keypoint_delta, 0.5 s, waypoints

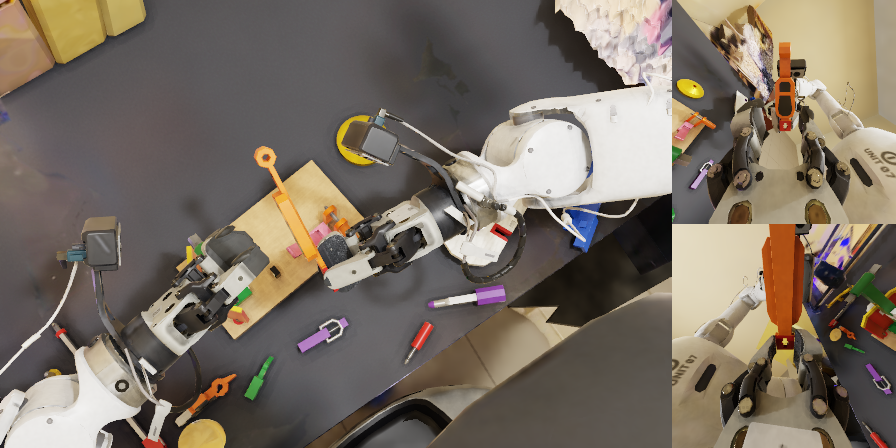R -6 713 145, -87 0 -50, -25 86 44, 24. L -83 687 160, 73 -10 68, 27 -87 -42, 44. Camera 1001, 0 96 27, 100 0 0

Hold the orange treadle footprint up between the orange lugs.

R500500501494522509506480488 L504500505499488495501496501
